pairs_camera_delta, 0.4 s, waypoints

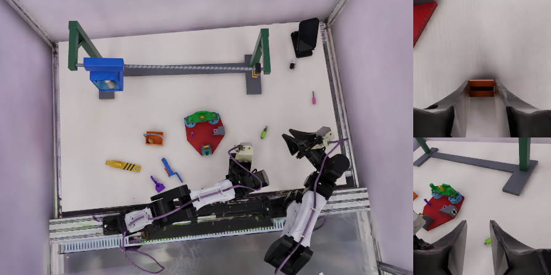R 283 -13 1213, -61 -77 19, 77 -52 38, 30. L 123 88 1379, 3 -63 78, 100 4 0, 28. Camera 1391, 1 -19 -98

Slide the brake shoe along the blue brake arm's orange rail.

R: rotation rx=+0.0 ry=+0.1 rz=-0.1 grip=-1 | L: position x=-17 y=-21 z=-66 rotation rx=-6.8 ry=+7.6 rz=+2.2 grip=-28
